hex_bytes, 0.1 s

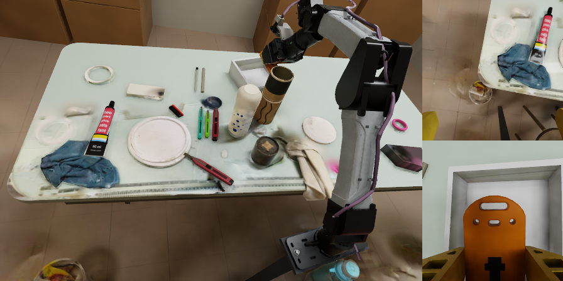R 267 486 722, -34 85 41, 90 17 41, 45. L -337 286 243, -16 86 48, 95 1 30, 94. Camera 609, 11 79 60, 99 -13 0

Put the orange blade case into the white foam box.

7F380781D7FE80E7FD974800800800800800800000
